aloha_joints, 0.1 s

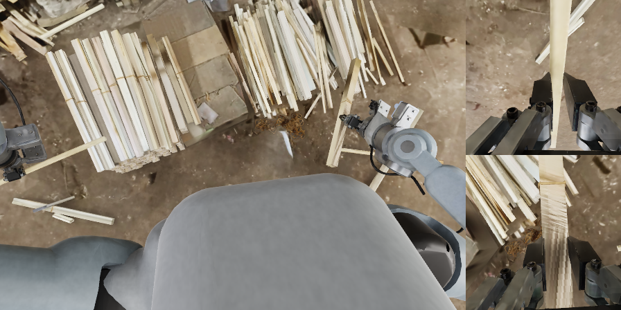R joints -124 28 56 128 111 -18 35, 308 -352 281, 49 11 -86, -42 -84 -35, 21. L joints 83 49 2 -115 -45 21 32, 249 560 395, -9 33 -94, -96 -28 -1, 11. Camera 96 22 1206, 15 -2 -99, -13 -99 0
[1.456, 0.862, 0.030, -2.009, -0.781, 0.370, 0.556, 0.11, -2.168, 0.485, 0.976, 2.226, 1.929, -0.319, 0.604, 0.21]

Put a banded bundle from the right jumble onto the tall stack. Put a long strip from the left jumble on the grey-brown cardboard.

[1.536, 0.903, -0.169, -2.064, -0.769, 0.430, 0.555, 0.00, -2.065, 0.398, 0.866, 2.267, 1.958, -0.283, 0.570, 0.00]
